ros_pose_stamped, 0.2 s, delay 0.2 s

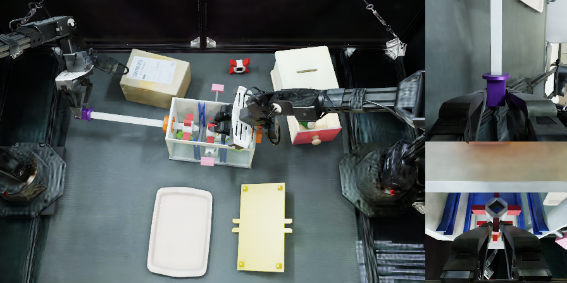R 112 -29 127, 7 63 -78, -99 12 0, 9. L 161 318 109, -71 -10 -70, -71 8 70, 24. Camera -308 -24 1066, 37 0 -93, 0 -100 0
right_pose: {position: {x: 0.1115, y: -0.0289, z: 0.1269}, orientation: {x: -0.626, y: 0.704, z: 0.223, w: 0.250}}
right_gripper: {position: 0.0087}
left_pose: {position: {x: 0.1611, y: 0.3178, z: 0.1093}, orientation: {x: 0.639, y: -0.665, z: -0.228, w: 0.312}}
left_gripper: {position: 0.0239}

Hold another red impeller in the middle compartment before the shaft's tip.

right_pose: {position: {x: 0.1151, y: -0.0257, z: 0.1337}, orientation: {x: -0.623, y: 0.702, z: 0.228, w: 0.260}}
right_gripper: {position: 0.0000}
left_gripper: {position: 0.0000}
